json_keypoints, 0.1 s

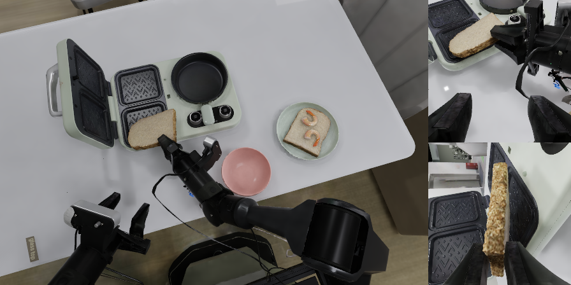R 378 55 113, 87 42 -25, -22 -11 -97, 12. L 236 145 195, 65 -42 -64, -55 -83 -2, 49. Camera 146 -15 763, 30 -7 -95, -25 -97 -1
{"right": {"points": [272.9, 4.8, 142.4, 381.2, 57.1, 128.4, 374.2, 53.5, 97.4]}, "left": {"points": [157.9, 195.2, 271.6, 216.6, 116.6, 194.5, 254.6, 173.7, 195.7]}}

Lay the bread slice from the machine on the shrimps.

{"right": {"points": [274.1, 5.7, 147.4, 383.0, 57.1, 135.9, 376.7, 54.3, 105.6]}, "left": {"points": [157.9, 195.2, 271.7, 216.6, 116.3, 194.7, 254.9, 173.9, 195.9]}}
